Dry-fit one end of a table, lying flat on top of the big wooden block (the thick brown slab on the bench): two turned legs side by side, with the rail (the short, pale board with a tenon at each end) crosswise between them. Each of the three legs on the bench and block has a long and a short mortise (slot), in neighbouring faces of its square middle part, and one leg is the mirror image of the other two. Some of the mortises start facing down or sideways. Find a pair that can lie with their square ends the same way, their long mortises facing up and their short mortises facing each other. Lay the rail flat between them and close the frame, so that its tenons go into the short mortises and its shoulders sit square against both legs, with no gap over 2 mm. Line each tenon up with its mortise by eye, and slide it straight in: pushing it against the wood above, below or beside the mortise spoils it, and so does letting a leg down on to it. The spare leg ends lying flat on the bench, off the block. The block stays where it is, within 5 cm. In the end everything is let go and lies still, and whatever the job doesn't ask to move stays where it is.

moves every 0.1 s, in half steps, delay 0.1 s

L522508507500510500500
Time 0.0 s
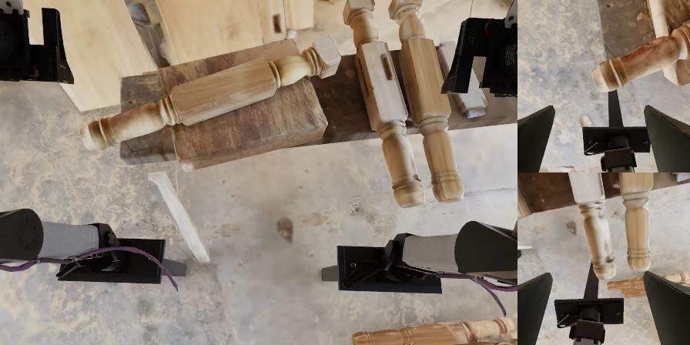C572 R590625328502587549600501495087 L413624332502588548600501494087

L545516514502522500500
L569524522503532497500
L577524522505538497500
L570516516505534497500
L572512515505536497500
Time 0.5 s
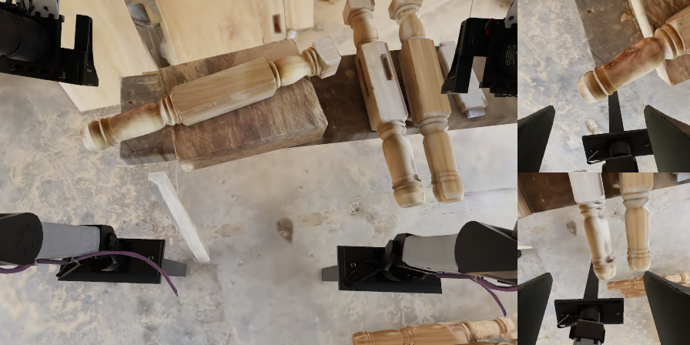C572 R590625328502587548600501495087 L423629335510588546598500480087

L579514520507540496500
L573514519505536495500
L575522519503538495500
L579524522503540495500
L575524519501538496500
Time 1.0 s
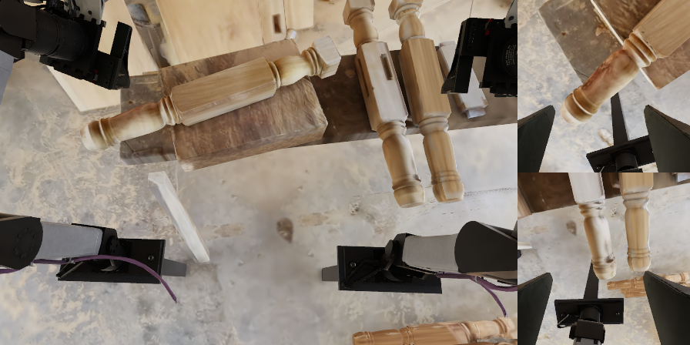C572 R590625328502587548600501495087 L437633339521586546591500459087

L577526518501538496500
L582526523503540495500
L577524518503538495500
L577526518501540494500
L581526519502542493500
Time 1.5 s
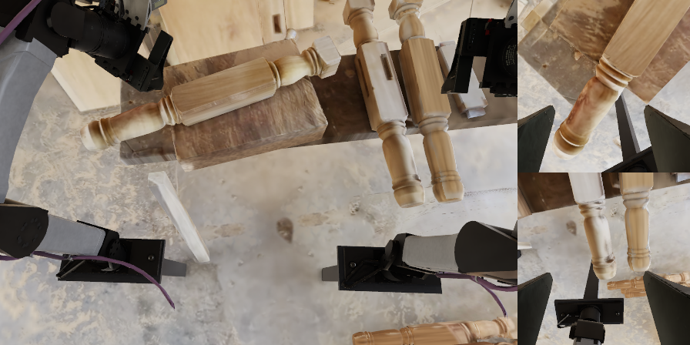C572 R590625328502587548600501495087 L451638344532586541579500439087

L577524518502540493500
L580522517503540495500
L583522519503542495500
L579514520504540493500
L576506523506538492500
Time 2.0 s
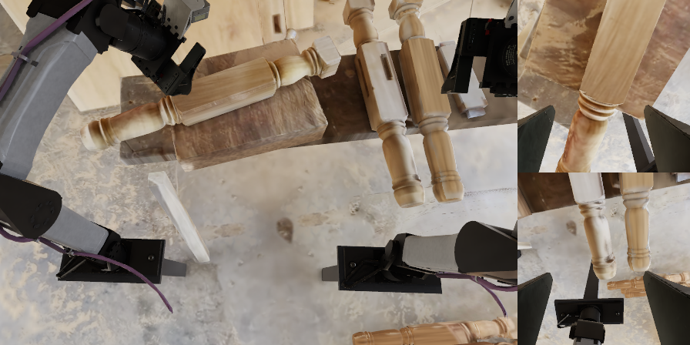C572 R590625328502587548600501495087 L463645347540586532565498424087

L570492524510534489500
L567488523512532489500
L559488521510528489500
L549486517510524491500
L543486516508520492500
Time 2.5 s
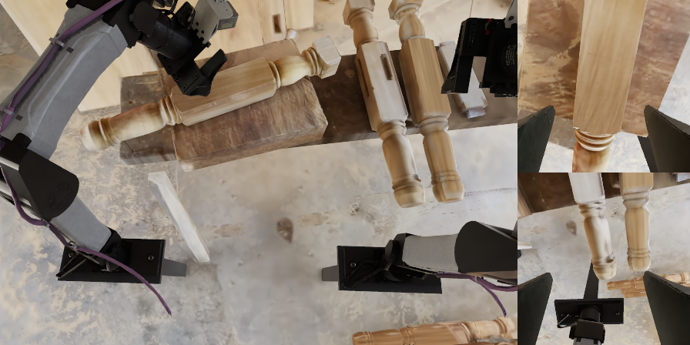C572 R590625328502587548600501495087 L473650350546586523549497413087

L541484515508518490500
L539484515508516490500
L538486513508516490500
L540484513508516492500
L540484513508516492500
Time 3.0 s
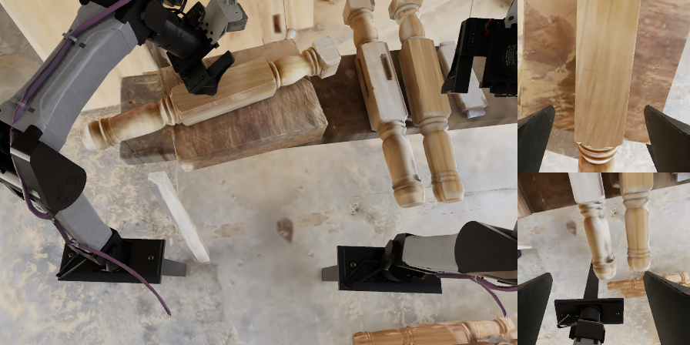C572 R590625328502587548600501495087 L477652351548585520543497410087

L533482510506514492500
L527482508506510490500
L522480507506508490500
L522480505504508493500
L520480507506508492500
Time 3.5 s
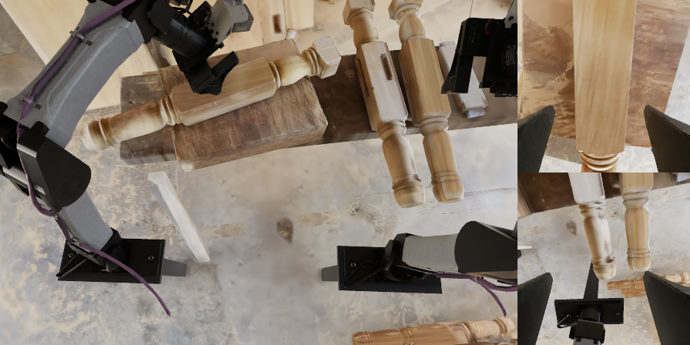C572 R590625328502587548600501495087 L479652352549585519540498408087

L520480507506506492500
L517486504504506493500
L513490503503504495500
L507494502
hold
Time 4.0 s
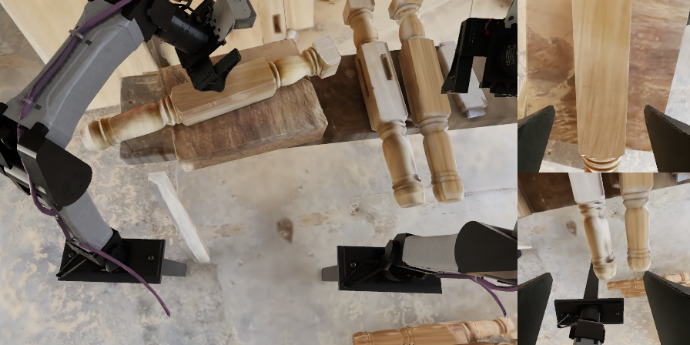C572 R590625328502587548600501495087 L481650352552583519537499407087

hold
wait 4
L499526496
L500550492
L492572477495500503500
L487566470493498504500
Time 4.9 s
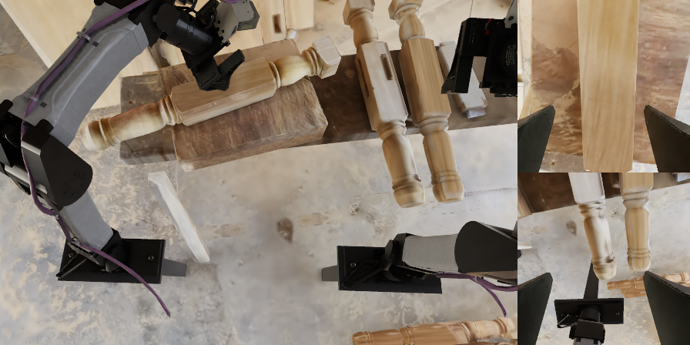C572 R590625328502587548600501495087 L483655354553582521536500407087

L488528476
L488516478
L489512482
L487518482
L487514481
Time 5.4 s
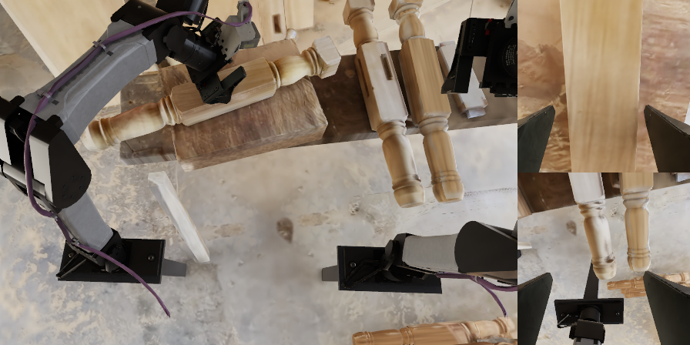C572 R590625328502587548600501495087 L484664353553583519536499407087

L490510484
L490508486
L491510488
L490514486
L493518487
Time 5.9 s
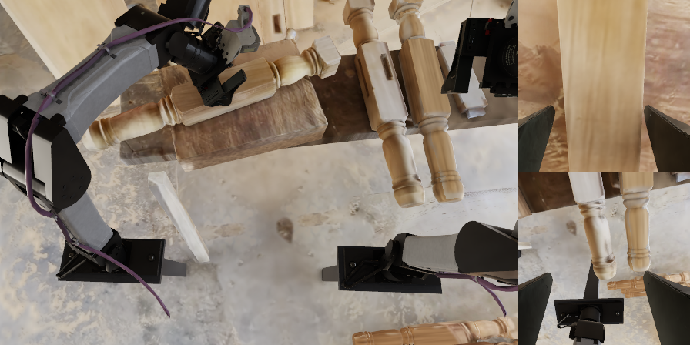C572 R590625328502587548600501495087 L484667354553582520536499407087

L490520486
L490518484495498503500
L488516484495498503500
L490514484495498503500
L490514484495498503500
L490514484495498503500
L490514484495498503500
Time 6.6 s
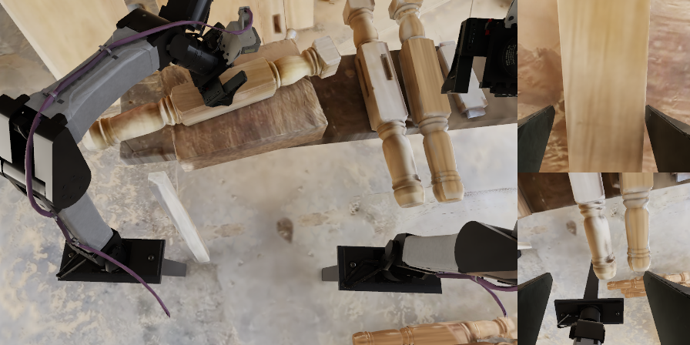C572 R590625328502587548600501495087 L484668354554582521536500407087

L490510486
L494502491
L495494495
L498492499
L498490499
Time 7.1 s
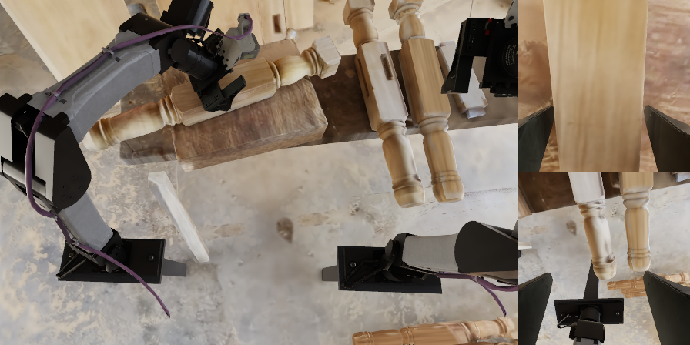C572 R590625328502587548600501495087 L483670352553583518536498407087

L498492499
L498492499
L498496500
hold
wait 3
L500500500500500500460
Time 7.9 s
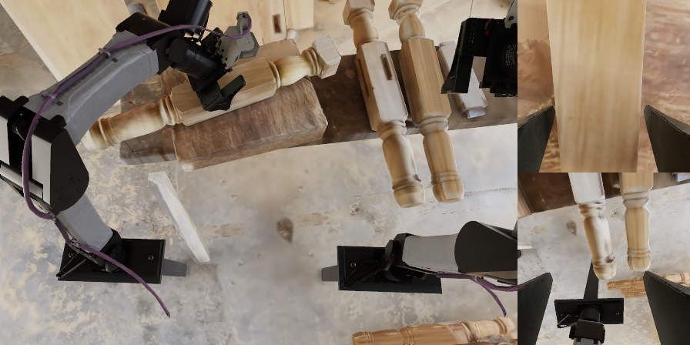C572 R590625328502587548600501495087 L483669352553583519536499407087

L500500500500500500460
L500500500500500500460
L500500502500500500460
L500500502500500500460
L500500502500500500460
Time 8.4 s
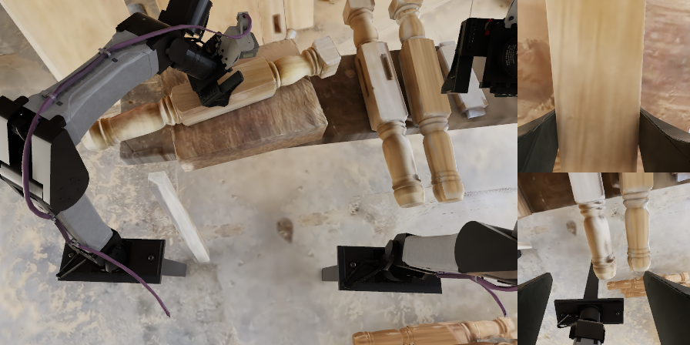C572 R590625328502587548600501495087 L483669352552583519536499407066

L500474502
L500450502
L517434504501490498490
L543424514509482494490
L572424524516470488490
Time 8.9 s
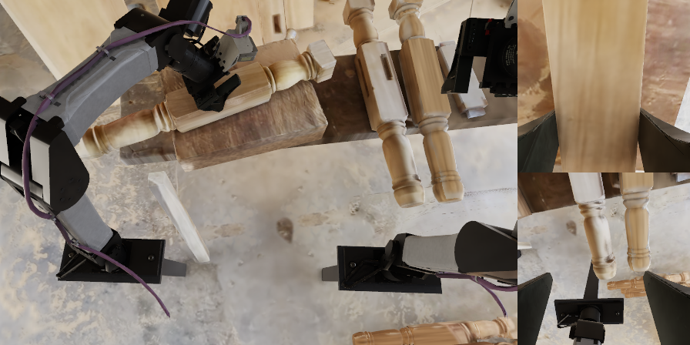C572 R590625328502587548600501495087 L481668348546587515539495408066

L584428525515462486490
L593432525516458482490
L593432527516454482490
L589432528517450484490
L588432530519448483490
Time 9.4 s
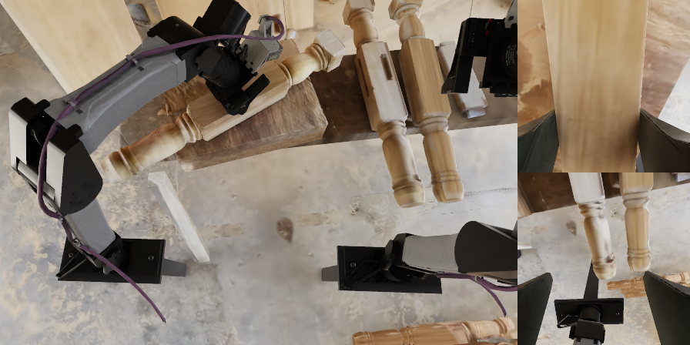C572 R590625328502587548600501495087 L491668346540589524555498416066

L588432530519448483490
L586432531520448483490
L586432531520448483490
L583430529521446485490
L582430531521446485490
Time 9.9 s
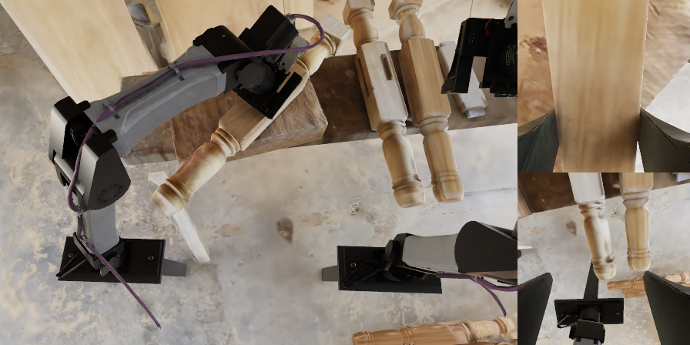C572 R590625328502587548600501495087 L505668344530589534575500434066

L582432533523446484490
L572440534524452482490
L562446534524456482490
L542456535523468484490
L527466537523476484490
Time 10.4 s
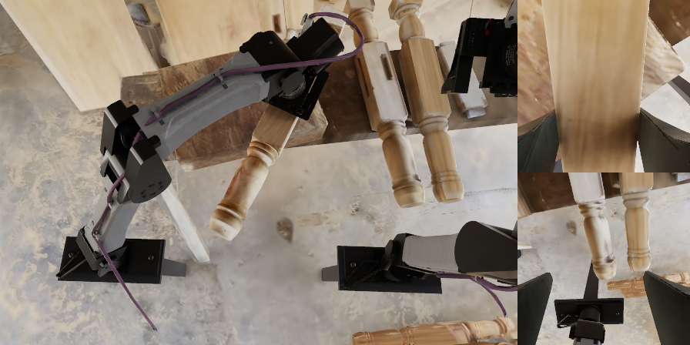C572 R590625328502587548600501495087 L519669343517589542590503457066

L517474537521484487490
L510480534520490491490
L503486528517490494490
L500488525516492496490
L499492523514492497490
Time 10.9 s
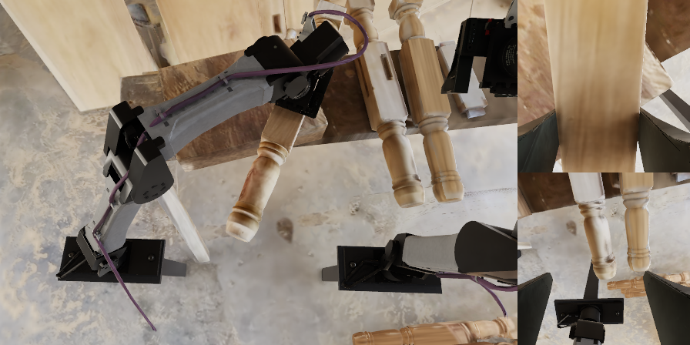C572 R590625328502587548600501495087 L522669344519586547592500462066

L499498523512492499490
L499506523512492499490
L499510523512492499490
L499512523510492500490
L499512521508492500490
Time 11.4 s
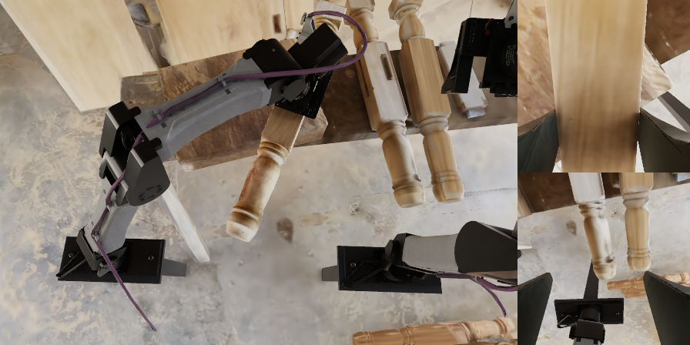C572 R590625328502587548600501495087 L522669344520585549592500462066

L499512521508492500490
L499512521508492500490
L499512521506492501490
L499512521506492501490
L498512519506494501490
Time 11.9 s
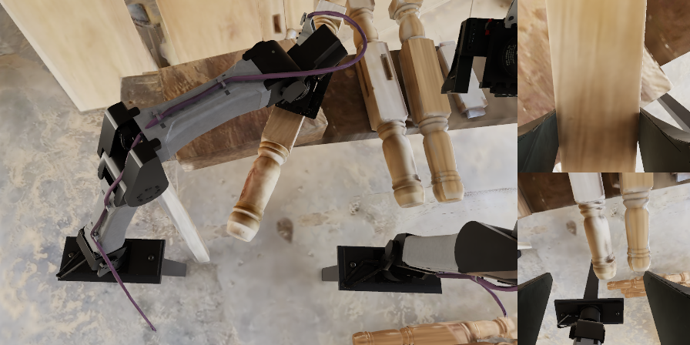C572 R590625328502587548600501495087 L522669345520584550593500462066

L497512515504494501490
L497512511
L496512509
L496512509
L496512509
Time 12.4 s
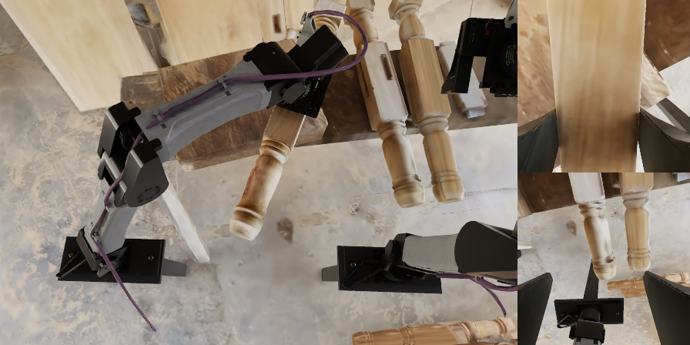C572 R590625328502587548600501495087 L523669346521583552593500463066

L496512507
L496512507
L495512505
L495512505
L495512505
L495512505
L495510505
L495510505
L495510505
L495510505
L495510505
R488504503 L495510505499498502522
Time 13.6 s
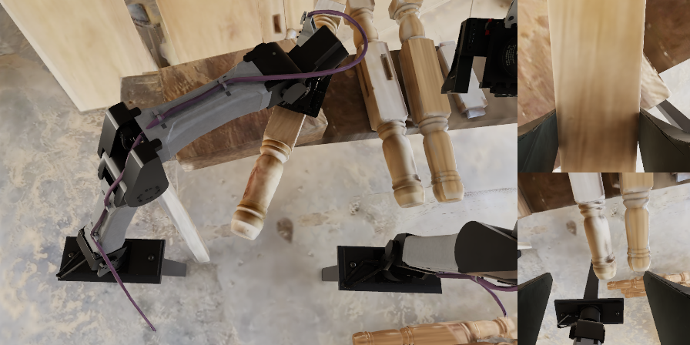C572 R590625328502587548600501495087 L523669346520583553593500464066

R477508508500504500500 L495510505499498502521
R462516511502506500500 L495510503499500502519
R454518513502510500500 L502494489498506500500
R447518509504514499500 L508448482501508496500
R447514509506518499500 L510418481502508493500
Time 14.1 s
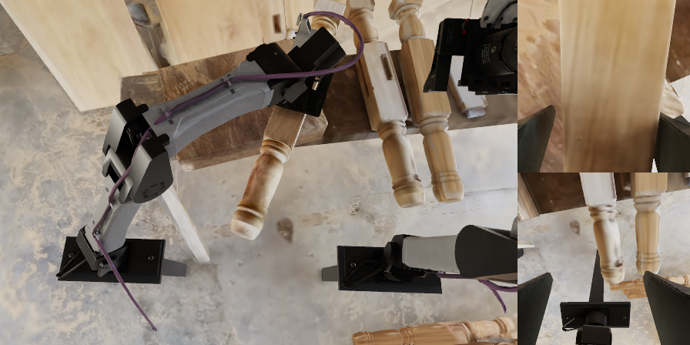C572 R583628331500588548600502496087 L521673349516583553595502468086

R466506502506516499500 L511416487504508491500
R470504503506518499500 L516398496509506487500
R467506508506518499500 L515388494509506487500
R466506506506514499500 L518390498511506485500
R465510509506516499500 L496406501511506487500
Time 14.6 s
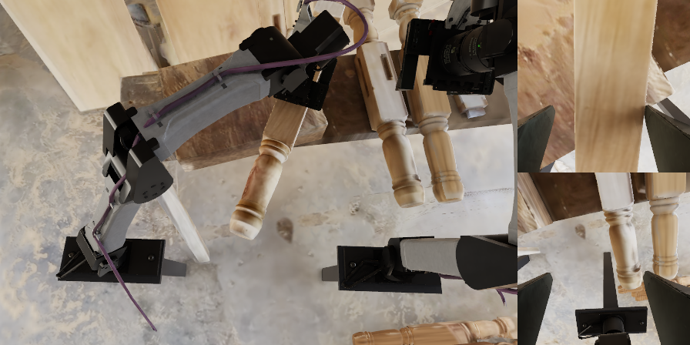C572 R574631333503587549600501492087 L520661347517583553595501468087

R462512511506516499500 L467428498504506493500
R465510509504514499500 L457430492503508495500
R471512509503516497500 L435424495504506493500
R470516513503516497500 L424424492504508491500
R467520516501514498500 L418430491502508491500
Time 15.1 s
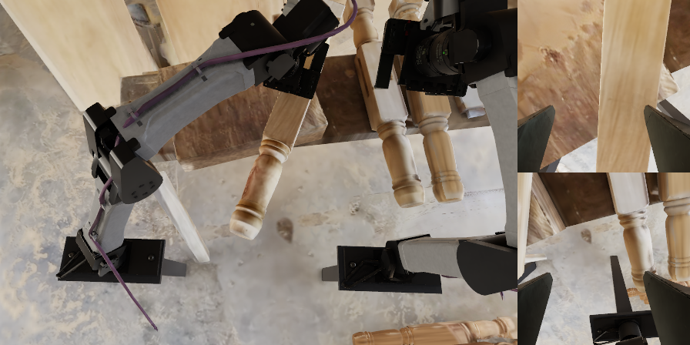C572 R565633334505586551599501487087 L513654349516582555595502469087

R479518513501512498500 L442440489502510491500
R479518513501514498500 L446446490502512491500
R472516513501512498500 L441450488500512492500
R465520517501512498500 L425450489498512492500
R475516514503512497500 L446446489502512491500
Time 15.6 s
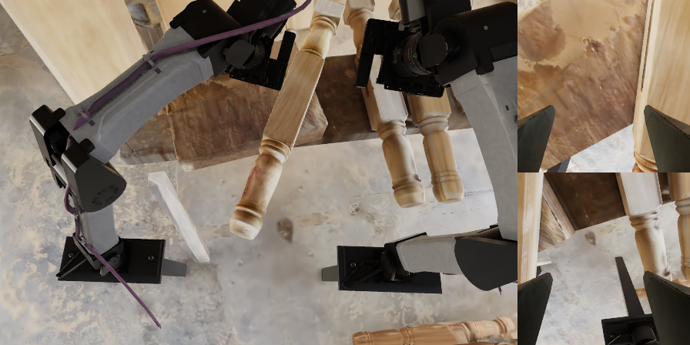C572 R559636336508586551599501484087 L498650351515583554596502471087

R475514514503512497500 L445446487502512491500
R473514515503512497500 L443450485502514491500
R465518519503512497500 L427452487500512492500
R475512516503512497500 L446452489502512493500
R475510516505512497500 L447452486502514493500
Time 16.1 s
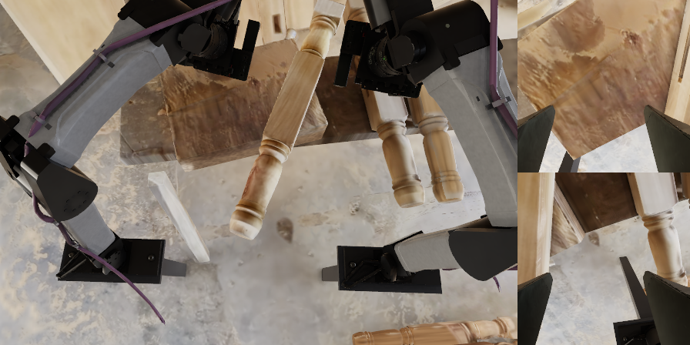C572 R552640338510586550598500481087 L482646353515583554596501472087

R471506517508512498500 L442456481501514494500
R464508521508512498500 L426456483499512494500
R474504519508512498500 L447456484502512493500
R472502521508512500500 L449456484502514493500
R469496524510512500500 L444460483501516494500
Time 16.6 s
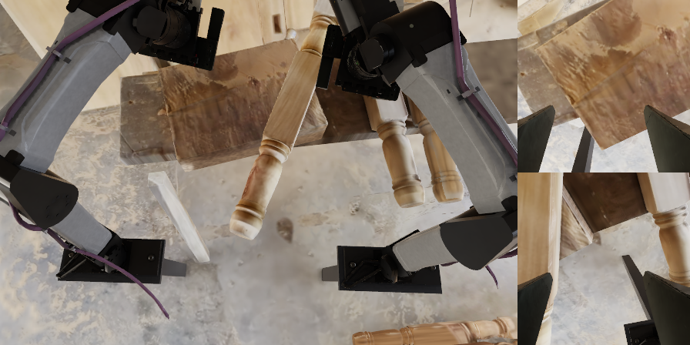C572 R546643339513587549597498478087 L469642354513583554597502474087

R459496526510512500500 L428460485501514494500
R468494522510510500500 L451460483502514493500
R470496522510510500500 L454458480504516493500
R468496522510512500500 L450458481502518493500
R461498524512512499500 L433456486502516493500
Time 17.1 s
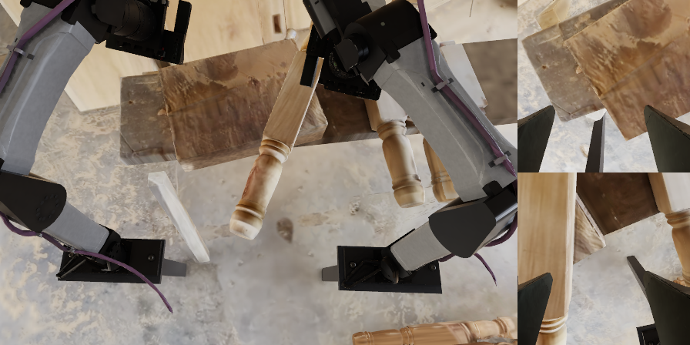C572 R540646341515586549597498474087 L454639355513585551597502474087

R470498520510510500500 L455456486506516492500
R472496519510510500500 L461446491510516491500
R469494524511510502500 L454440491510518491500
R463496524510510500500 L437434495513514493500
R472498519508510500500 L460438497515516492500
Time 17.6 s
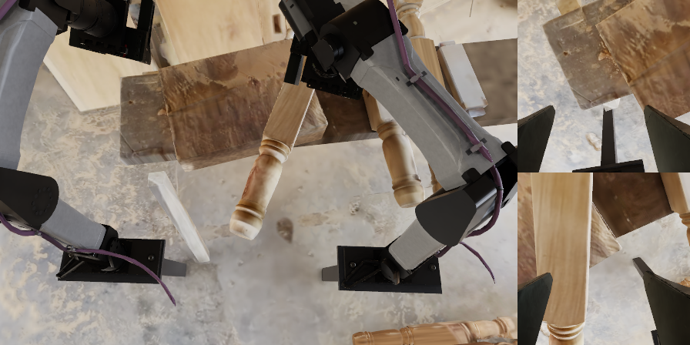C572 R534648343517585550596498471087 L440639354512588547597501474087

R475498516508510498500 L465444498513518493500
R479494515508510498500 L467446498511518493500
R479494515510508500500 L462450503511516493500
R481494515508508498500 L470460505509516494500
R487492514508506498500 L484470504507516494500
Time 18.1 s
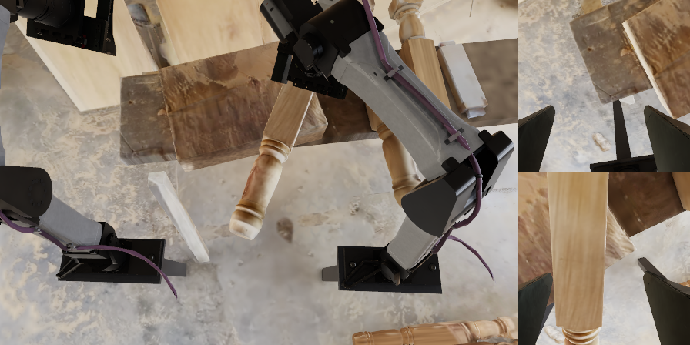C572 R528650345518585550595498469087 L426633355511587549597501475087

R487494514508506498500 L491470504509516494500
R488494511508506498500 L495470503509514494500
R488492511508506498500 L497468503509514494500
R490492511508504498500 L501470504509514494500
R492492510508504498500 L503472503509512494500
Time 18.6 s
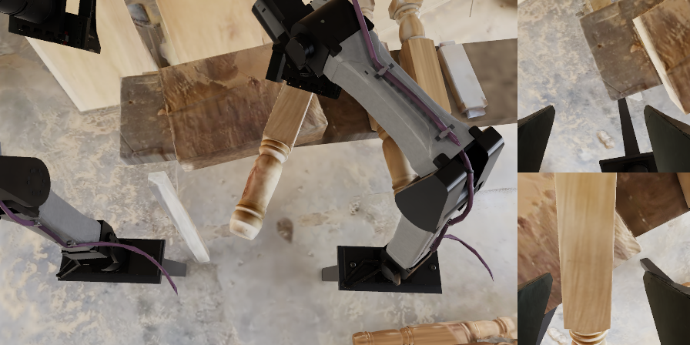C572 R526651346519584550594498467087 L419632355512587548596501474087

R492492510508504498500 L503472503508512492500
R491492513506504499500 L500472502508512492500
R491492513506504499500 L505472503509512494500
R492492510506504499500 L513474503509512494500
R496490507506504499500 L517474502509512494500
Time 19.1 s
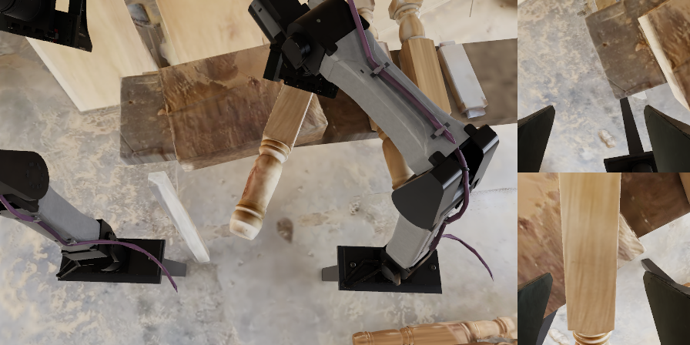C572 R525651347519584550594498466087 L415631356512587547596501473087

R496490507506504499500 L519476502509512494500
R496490507508504498500 L519476502509512494500
R498490507506502499500 L519476502509510494500
R498492507506502499500 L516480500507508494500
R499494506 L512486499505506495500
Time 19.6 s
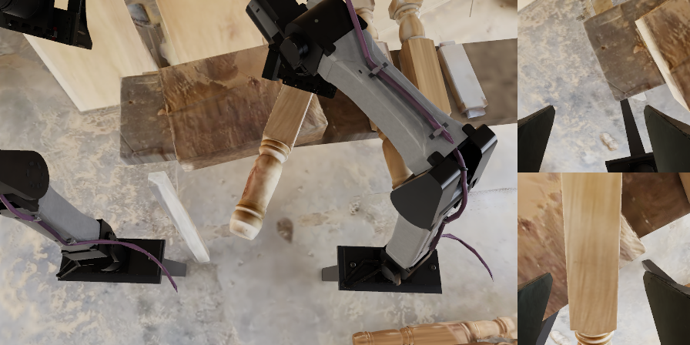C572 R524650347520584551594499466087 L416630356514586549596501471087

L508490498503504497500
L503494497
L501496498
L500496498
L500496498
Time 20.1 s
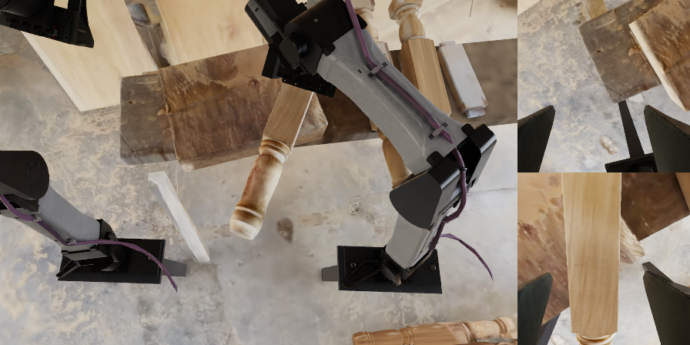C572 R524650348521582552594499465087 L418628356518585549595499468087

L500496498
L500496498
L500496498
L500496498
L500496498
L500496498
L500496498
R493524489 L500496498
R489548480500502500500 L500496498
R493568473
R505562472
R512530483
R516518488
